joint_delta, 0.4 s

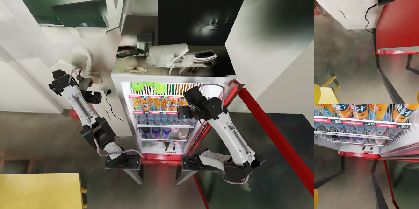R joints 33 63 82 -86 13 26, 193 -145 744, 44 3 -90, 8 -100 1, 94. L joints 41 91 104 -87 18 41, 270 401 747, 41 -4 -91, -5 -100 2, 90. Camera -196 24 1419, 55 1 -84, 2 -100 0

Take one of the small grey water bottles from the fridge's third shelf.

R607486370618576614500 L513473422526493627495
